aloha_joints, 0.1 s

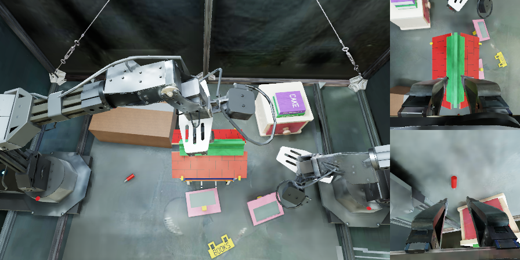R joints -3 -16 57 -24 58 -52, 86 -298 61, 33 -15 -93, 43 90 1, 30. L joints 8 14 -27 -2 85 5, 63 -4 293, 1 -31 -95, -100 -4 0, 19. Camera -154 8 792, 42 3 -91, 3 -100 -1
[0.146, 0.240, -0.468, -0.031, 1.483, 0.086, 0.33, -0.054, -0.277, 0.990, -0.410, 1.020, -0.912, 0.50]

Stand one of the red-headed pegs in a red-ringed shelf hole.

[0.146, 0.240, -0.468, -0.031, 1.483, 0.086, 0.35, -0.054, -0.246, 1.009, -0.426, 0.990, -0.887, 0.50]
